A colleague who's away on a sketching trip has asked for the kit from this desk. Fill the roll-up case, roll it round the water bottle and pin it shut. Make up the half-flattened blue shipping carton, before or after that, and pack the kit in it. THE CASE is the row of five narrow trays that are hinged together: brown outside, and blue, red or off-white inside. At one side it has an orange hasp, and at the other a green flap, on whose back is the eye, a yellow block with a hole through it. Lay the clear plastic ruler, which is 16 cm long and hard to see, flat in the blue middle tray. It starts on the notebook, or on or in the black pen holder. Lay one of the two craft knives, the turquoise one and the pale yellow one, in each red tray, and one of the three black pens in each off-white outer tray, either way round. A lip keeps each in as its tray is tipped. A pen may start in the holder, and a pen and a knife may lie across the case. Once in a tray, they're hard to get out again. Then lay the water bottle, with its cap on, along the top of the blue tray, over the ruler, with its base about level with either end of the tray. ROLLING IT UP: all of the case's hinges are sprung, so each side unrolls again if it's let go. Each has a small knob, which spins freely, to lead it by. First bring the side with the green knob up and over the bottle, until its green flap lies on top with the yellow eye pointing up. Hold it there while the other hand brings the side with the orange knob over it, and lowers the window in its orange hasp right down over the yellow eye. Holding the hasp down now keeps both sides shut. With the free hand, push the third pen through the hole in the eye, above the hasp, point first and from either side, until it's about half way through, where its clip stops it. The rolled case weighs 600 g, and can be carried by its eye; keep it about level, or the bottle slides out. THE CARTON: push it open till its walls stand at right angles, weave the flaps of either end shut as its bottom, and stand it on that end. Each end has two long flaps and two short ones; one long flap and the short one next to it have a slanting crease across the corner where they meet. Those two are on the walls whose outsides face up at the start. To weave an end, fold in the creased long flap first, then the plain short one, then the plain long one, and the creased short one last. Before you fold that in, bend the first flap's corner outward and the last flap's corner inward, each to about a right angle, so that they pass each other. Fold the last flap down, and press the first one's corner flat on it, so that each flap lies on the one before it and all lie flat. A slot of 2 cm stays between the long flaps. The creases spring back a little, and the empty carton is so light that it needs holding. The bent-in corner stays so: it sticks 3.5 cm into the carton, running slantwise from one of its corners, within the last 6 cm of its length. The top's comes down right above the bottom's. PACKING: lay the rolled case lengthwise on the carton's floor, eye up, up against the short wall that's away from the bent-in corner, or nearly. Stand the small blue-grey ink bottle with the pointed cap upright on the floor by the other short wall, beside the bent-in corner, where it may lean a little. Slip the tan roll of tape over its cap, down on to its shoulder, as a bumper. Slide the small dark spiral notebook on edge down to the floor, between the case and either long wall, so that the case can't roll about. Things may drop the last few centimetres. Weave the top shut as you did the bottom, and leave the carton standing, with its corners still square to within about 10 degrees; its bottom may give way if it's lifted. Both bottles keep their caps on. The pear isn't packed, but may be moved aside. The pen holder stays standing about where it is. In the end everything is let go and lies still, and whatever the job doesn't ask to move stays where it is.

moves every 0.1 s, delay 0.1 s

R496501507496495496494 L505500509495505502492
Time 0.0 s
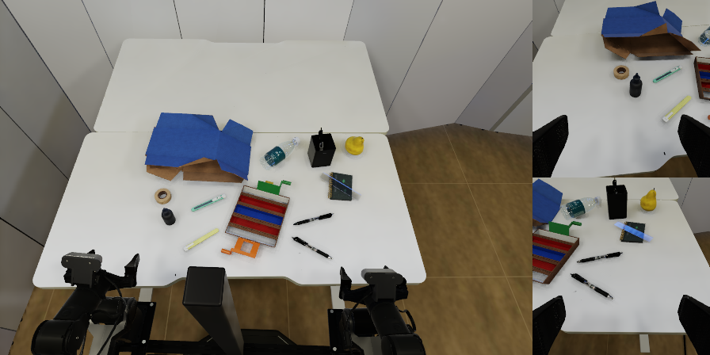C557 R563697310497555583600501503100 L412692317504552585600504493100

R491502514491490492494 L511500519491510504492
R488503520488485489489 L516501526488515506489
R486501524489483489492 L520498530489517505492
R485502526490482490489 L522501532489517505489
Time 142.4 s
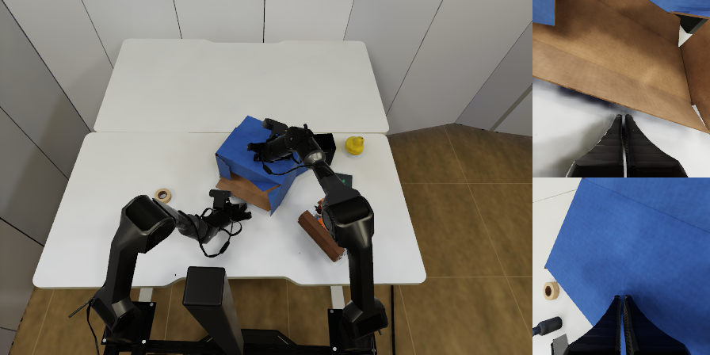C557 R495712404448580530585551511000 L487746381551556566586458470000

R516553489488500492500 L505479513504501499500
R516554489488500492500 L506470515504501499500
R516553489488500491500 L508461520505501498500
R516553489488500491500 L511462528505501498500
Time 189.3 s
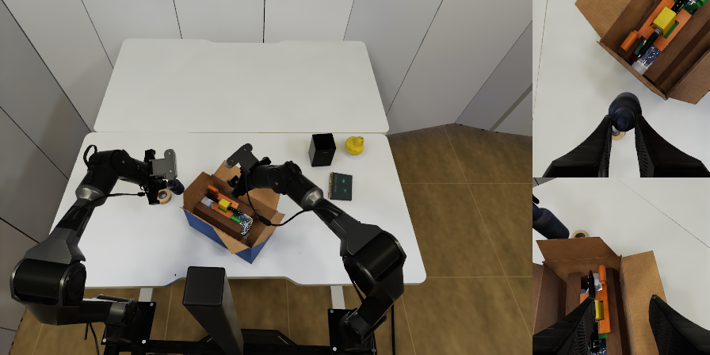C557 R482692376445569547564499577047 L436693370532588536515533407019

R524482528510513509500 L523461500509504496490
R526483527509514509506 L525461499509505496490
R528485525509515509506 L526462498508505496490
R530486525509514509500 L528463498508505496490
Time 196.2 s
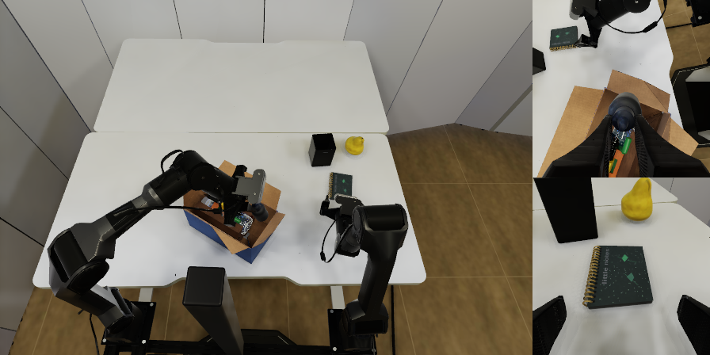C557 R570739383515544589599499483098 L495680344550586511483523404019

R501517524 L499540510492501511500
R502520525 L500543507493500510500
R502519519 L502542505494501509500
R502515515 L503543505494501510500
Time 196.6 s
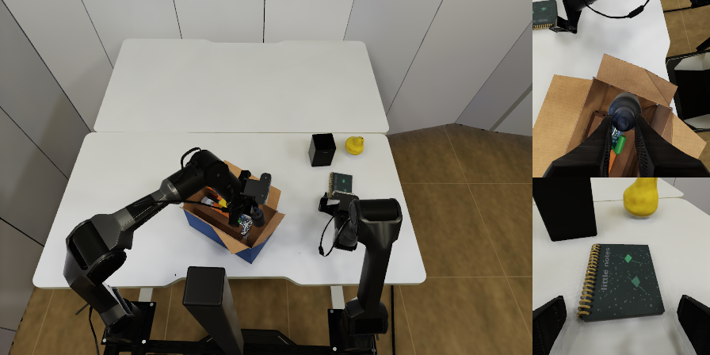C557 R570745390515544588599499484098 L495692346540592503481512403019

R502510510 L505544505493501511500
R502506508 L505544505493501511500
R502505504 L505543503496501507500
R501505502 L503542500498501503500
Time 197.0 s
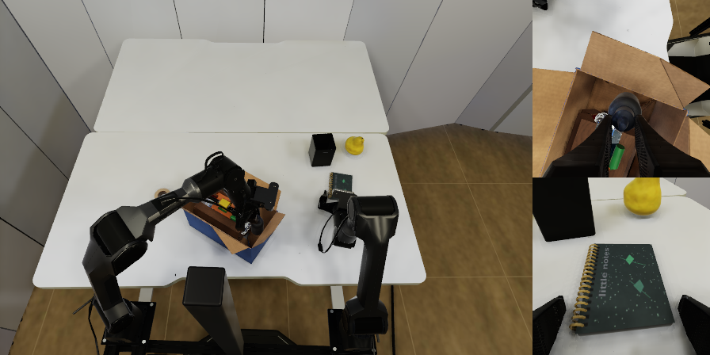C557 R571747393515543589599500483098 L496707348528596496479502402019

R501505500 L502542500
R501505500 L502544501
R501505500498501500494 L503535500
R501505500498501500494 L503526500
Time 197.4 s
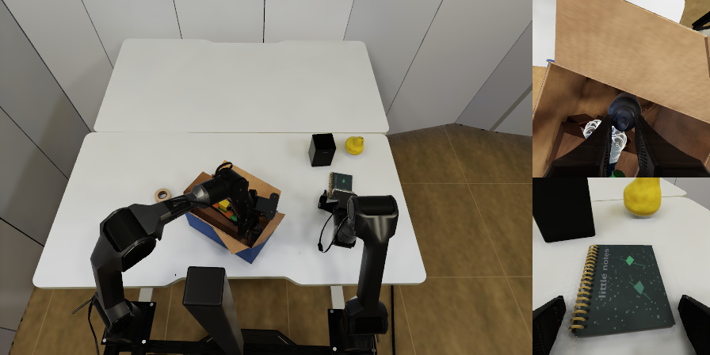C557 R571747393515542589599500483098 L496721348525597495480500402019

R501505500498501500488 L503515500
R501505500498501500488 L503509500
R501505500498501499488 L502505500
R500505500498500499488 L501503499
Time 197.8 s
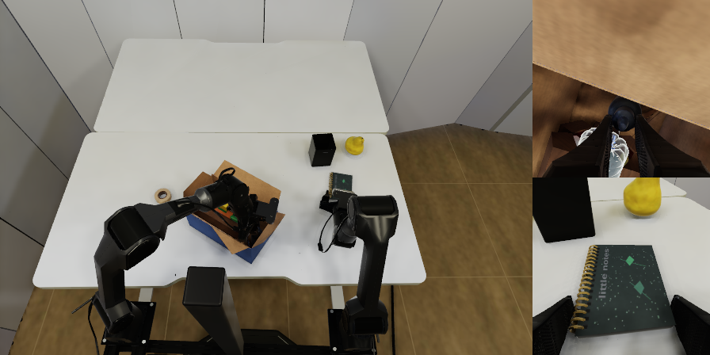C557 R571747393515542589599500483082 L496726348526596495479501402019

R501505500498500499488 L501502499
R501505500498500499488 L501502499
R501505500498501499494 L501502499499500500514
R501505500498501500494 L501502499499500500514
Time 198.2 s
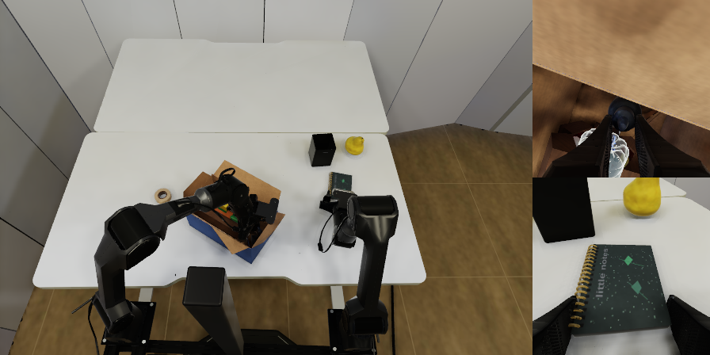C557 R571747393515542589599500483076 L496727348526596495479501402021

R501505500498500500494 L501502499500500500508
R501505500498500499504
R501505500
R501505500 L501502499
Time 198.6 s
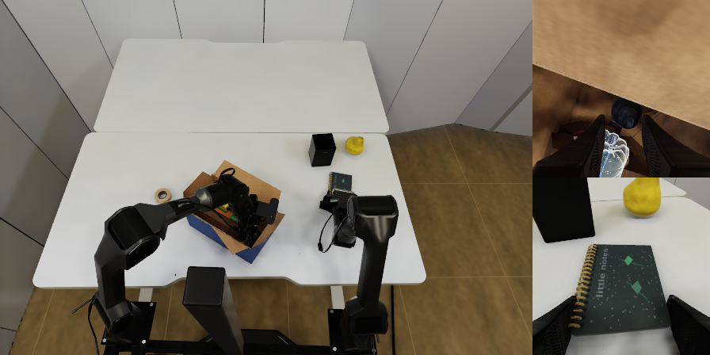C557 R571747393515542589599500483076 L496727348526596495479501402031

R501490500 L501502499
R500475500500501500500
R500463500
R500469500
R500460500506500500500 L499478499
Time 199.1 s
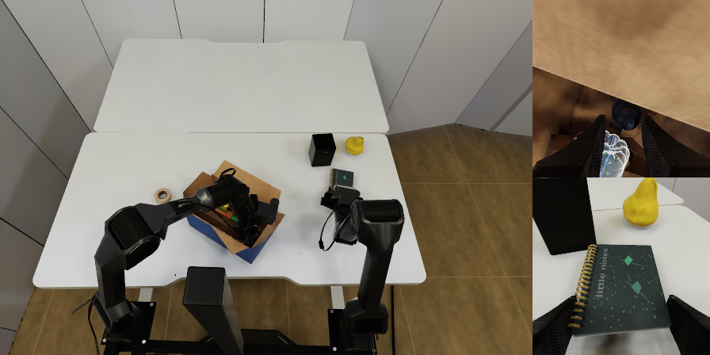C557 R571740393515542589599501483076 L497727348526596495479501402031

R498448498511500501500 L499455499
R497434498515500502500 L499436499502500496500
R496428499517500502500 L498427499505500493500
R492427497518499503500 L485432504508497490505
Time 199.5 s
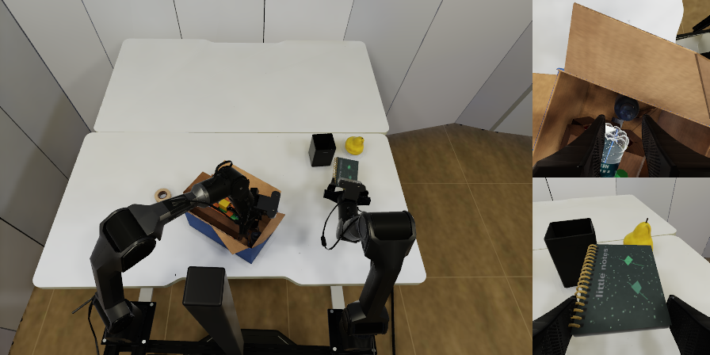C557 R570723393515531594599503483076 L497715348529596496479502402031

R489429495518499503500 L473439510509494488505
R486446492511499506500 L464454514508492490507
R484461491505498508500 L460468516507491492505
R483473490501497510500 L462476516506491493500
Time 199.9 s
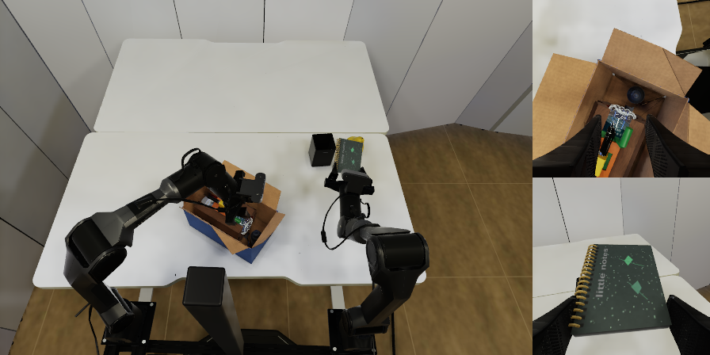C557 R566702392512514598599509486076 L490696351539592507486513402039

R481482489497496512500 L462483517505491495508
R480486489495495513500 L461487518504491497508
R479489489493495513500 L459490518503491499500
R485492492495496509500 L472492512502494499500
